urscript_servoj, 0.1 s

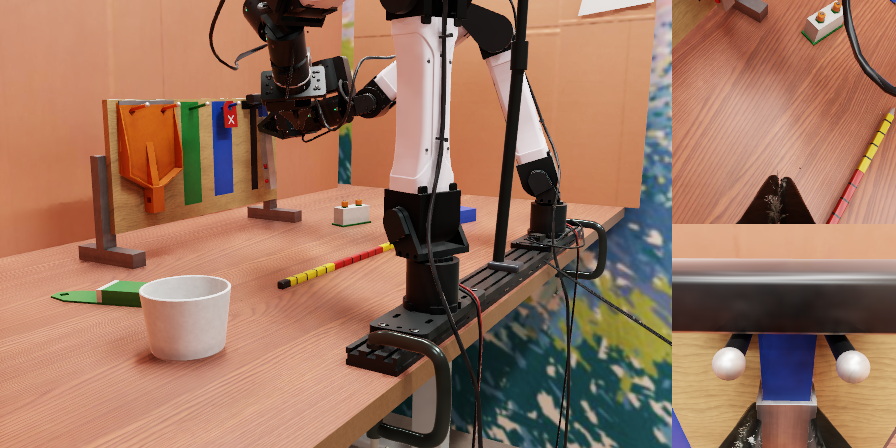R joints 16 108 68 29 15 2, 555 -144 213, 98 1 -21, 2 -100 3, 22. L joints -22 90 80 -44 27 25, 350 29 234, 32 -62 -71, -84 -53 8, 0. Camera -320 965 277, 53 -83 -19, -84 -54 0
servoj([0.2855, 1.8929, 1.1843, 0.5000, 0.2578, 0.0279]) # right
rq_move(197) # right
servoj([-0.3791, 1.5643, 1.3938, -0.7684, 0.4751, 0.4445]) # left
rq_move(255) # left

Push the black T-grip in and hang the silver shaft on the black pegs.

servoj([0.2871, 1.8809, 1.1676, 0.5048, 0.2583, 0.0345]) # right
rq_move(255) # right
